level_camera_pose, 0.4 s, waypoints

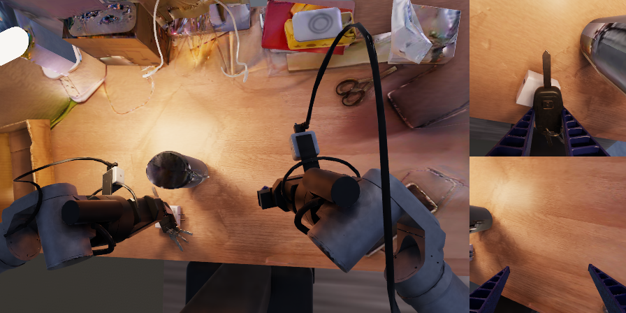R -11 736 -5, -33 92 20, 94 30 19, 103. L -297 787 -79, 20 98 0, 87 -18 46, 35. Camera 849, -17 98 7, 99 17 0
R497684249467592520594530519103 L426697230520598500587482546035

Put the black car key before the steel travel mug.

R520690244474596511593528476103 L441696225523597501560486579016
